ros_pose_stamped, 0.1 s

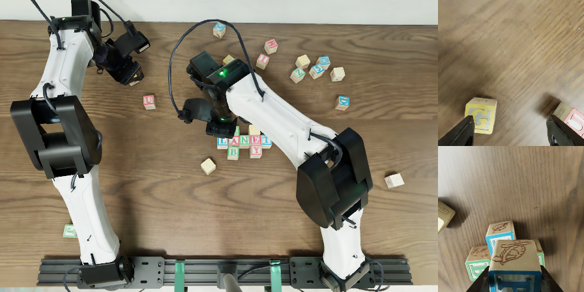R 350 18 93, 5 4 -100, 99 -16 4, 30. L 526 258 83, 26 -32 -91, -74 -67 2, 53. Camera 62 34 787, 32 -2 -95, 0 -100 2
right_pose: {position: {x: 0.3504, y: 0.0175, z: 0.0927}, orientation: {x: 0.761, y: 0.648, z: 0.031, w: 0.001}}
right_gripper: {position: 0.0298}
left_pose: {position: {x: 0.5263, y: 0.2580, z: 0.0828}, orientation: {x: 0.894, y: -0.394, z: 0.190, w: 0.097}}
left_gripper: {position: 0.0534}

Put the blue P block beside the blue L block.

right_pose: {position: {x: 0.3428, y: 0.0346, z: 0.0890}, orientation: {x: 0.735, y: 0.677, z: 0.034, w: 0.003}}
right_gripper: {position: 0.0192}
left_pose: {position: {x: 0.5401, y: 0.2692, z: 0.0810}, orientation: {x: 0.871, y: -0.429, z: 0.217, w: 0.100}}
left_gripper: {position: 0.0544}
